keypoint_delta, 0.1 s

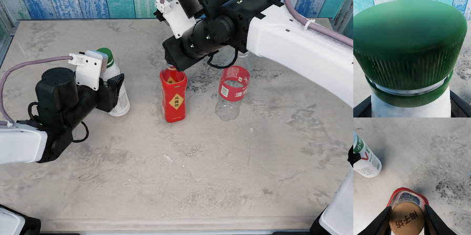R -5 467 472, -41 78 47, 76 0 65, 29. L -162 545 483, 36 27 89, 93 -1 -37, 54. Camera 700, 0 83 55, 100 0 0

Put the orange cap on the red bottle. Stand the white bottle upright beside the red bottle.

R498508499510499510491499494 L502504492492493506514492498
